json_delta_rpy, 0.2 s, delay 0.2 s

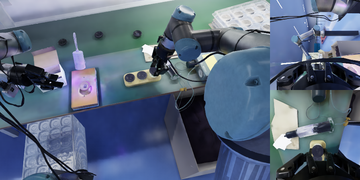R 565 33 44, -11 28 -96, -94 -34 0, 49. L 360 384 202, -7 -100 0, 0 0 -100, 45. Camera 40 29 751, 49 10 -86, 13 -99 -4

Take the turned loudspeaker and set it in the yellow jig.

{"right": {"position": {"x": 0.4, "y": -0.8, "z": -1.5}, "grip": 0.11}}
